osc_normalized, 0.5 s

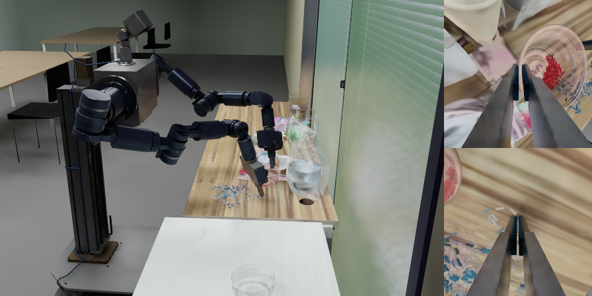R 553 -40 24, 28 14 -95, 42 -91 0, 3. L 600 164 65, 13 -43 -89, -50 -81 32, 5. Camera 573 -1774 854, -10 93 -34, 99 11 0

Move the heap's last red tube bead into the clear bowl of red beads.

[0.023, 0.037, 0.028, 0.009, -0.040, -0.002, 0.99, 0.000, 0.000, 0.000, 0.000, 0.000, 0.000, 0.98]
